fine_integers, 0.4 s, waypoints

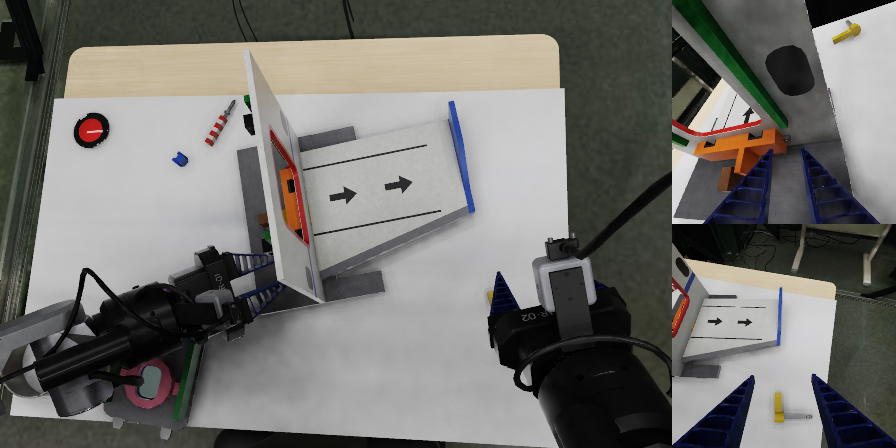R 244 -319 201, 72 19 -66, 26 -97 0, 58. L 261 -24 63, 41 -81 -41, -89 -25 -39, 30. Camera 155 -203 856, 21 13 -97, 3 -99 -13
24369,-31908,20077,-27464,-3541,-12375,5804,26111,-2358,6261,17019,-16596,14527,2978

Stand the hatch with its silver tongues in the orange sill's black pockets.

24371,-31899,20085,-27461,-3539,-12376,5840,25872,-1289,6872,17028,-16535,14534,2955
